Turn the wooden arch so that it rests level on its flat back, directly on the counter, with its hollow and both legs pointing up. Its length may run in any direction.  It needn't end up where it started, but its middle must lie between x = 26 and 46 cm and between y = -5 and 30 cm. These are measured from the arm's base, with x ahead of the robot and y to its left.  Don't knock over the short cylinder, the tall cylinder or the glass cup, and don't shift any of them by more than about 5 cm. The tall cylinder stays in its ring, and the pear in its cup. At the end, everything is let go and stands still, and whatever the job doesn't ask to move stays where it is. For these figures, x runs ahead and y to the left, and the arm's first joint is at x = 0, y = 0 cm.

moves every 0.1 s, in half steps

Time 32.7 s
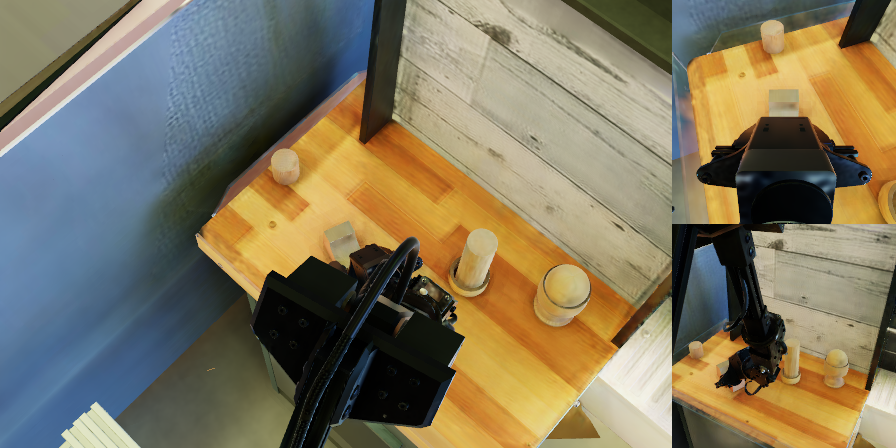C565 R503704335468571563410499456029

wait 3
R500502500500500500524
R502502501500500500524
R506480490500500500519
R511456478
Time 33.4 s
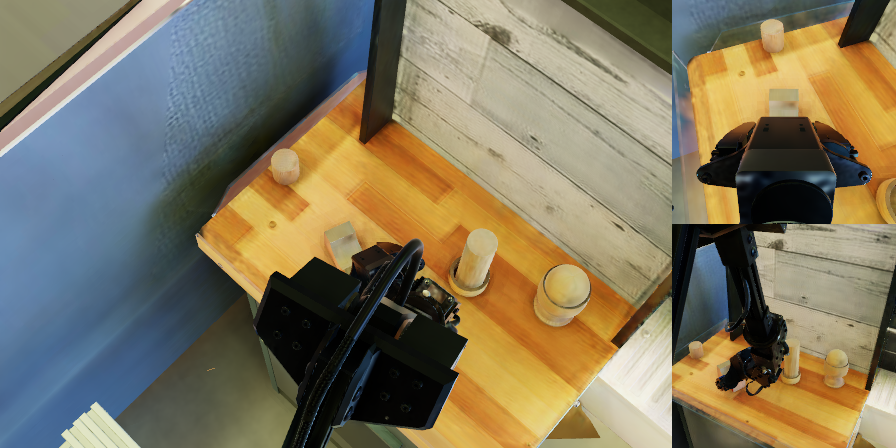C565 R503703334468571563411499455050

R513444476
R513432482
R507432485
R506432487
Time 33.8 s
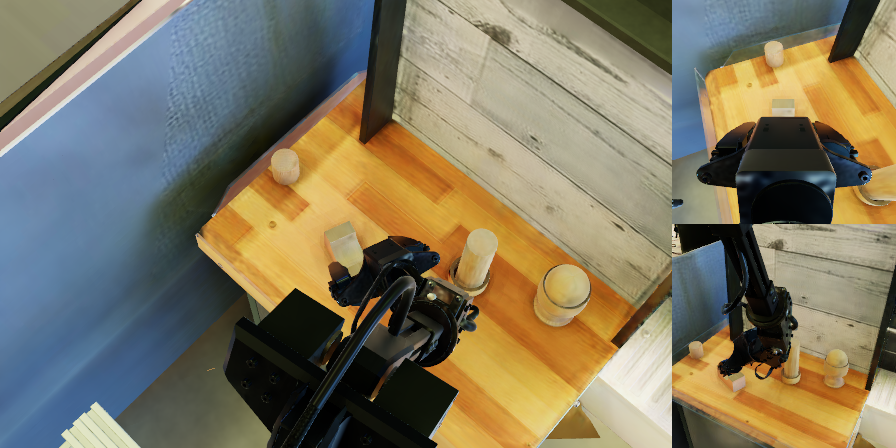C565 R505692331468571563410499456050

R505458491
R504486495
R498500496
R495500496
R497502495
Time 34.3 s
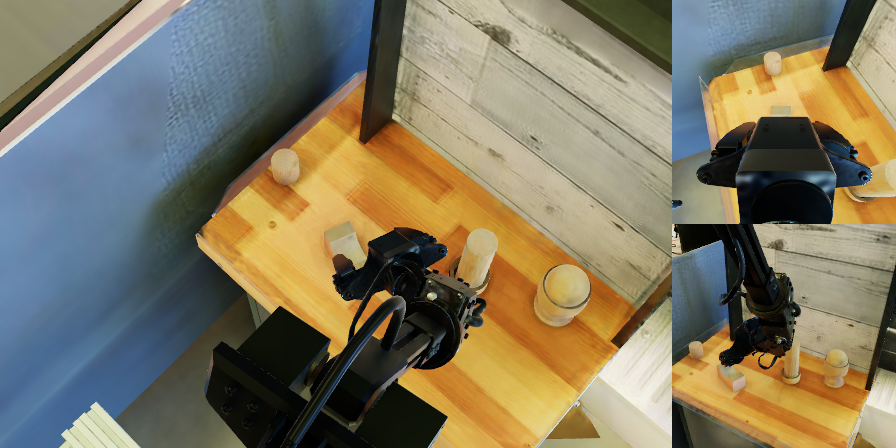C565 R506687331468570564410500456050

R498502496
hold
hold
hold
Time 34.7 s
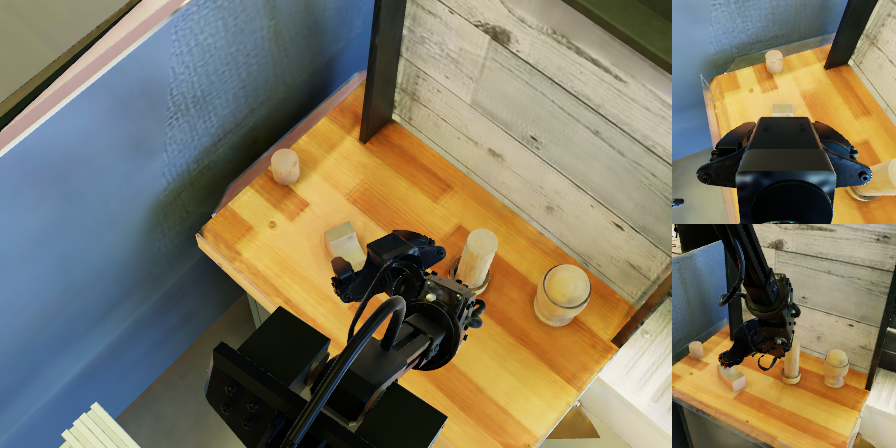C565 R506687330468571563410499456050

hold
hold
hold
hold
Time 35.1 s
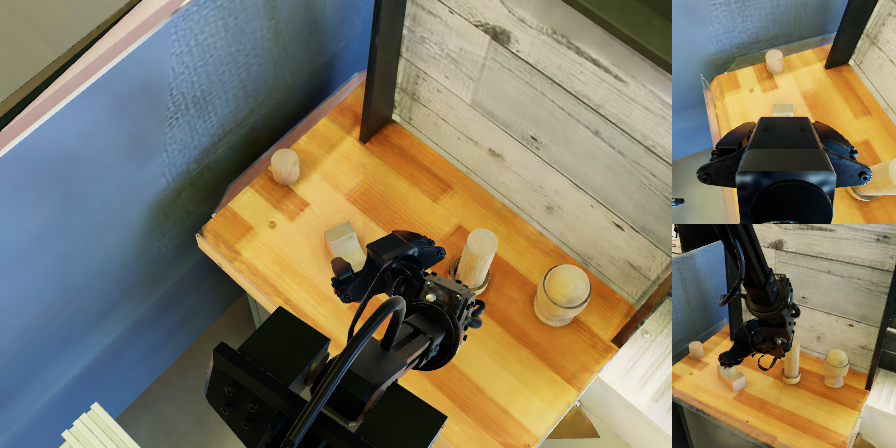C565 R506687330468571563410499455050

hold
hold
hold
hold
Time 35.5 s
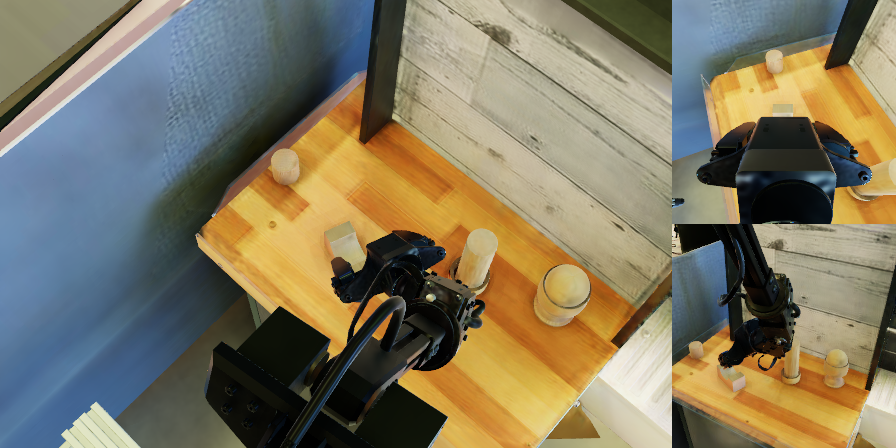C565 R506687330468571563410499455050

hold
hold
hold
hold
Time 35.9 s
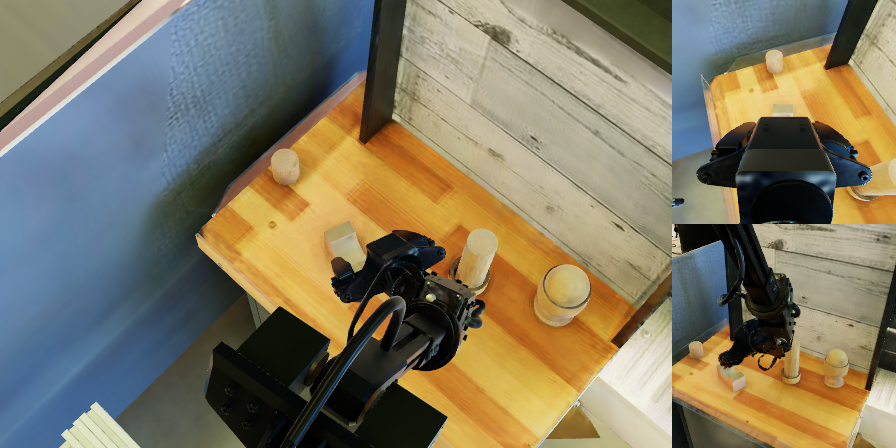C565 R506687330468571563410499456050

done
